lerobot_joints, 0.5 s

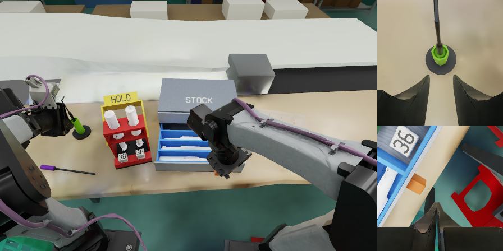R joints 40 86 62 -69 22 92, 201 -102 93, 20 -33 -92, -78 -62 5, 0. L joints 43 84 47 -4 33 26, 327 427 108, 83 3 -56, 3 -100 -1, 31. Camera -69 -6 628, 64 3 -77, 7 -100 2
{"right_j1.pos": 39.6, "right_j2.pos": 86.0, "right_j3.pos": 61.8, "right_j4.pos": -69.2, "right_j5.pos": 22.2, "right_j6.pos": 91.7, "right_grip.pos": 0, "left_j1.pos": 42.9, "left_j2.pos": 84.4, "left_j3.pos": 47.3, "left_j4.pos": -4.4, "left_j5.pos": 33.0, "left_j6.pos": 26.4, "left_grip.pos": 36}

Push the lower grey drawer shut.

{"right_j1.pos": 58.3, "right_j2.pos": 82.9, "right_j3.pos": 53.4, "right_j4.pos": -65.7, "right_j5.pos": 42.5, "right_j6.pos": 97.2, "right_grip.pos": 0, "left_j1.pos": 42.9, "left_j2.pos": 84.4, "left_j3.pos": 47.3, "left_j4.pos": -4.4, "left_j5.pos": 33.0, "left_j6.pos": 26.4, "left_grip.pos": 36}
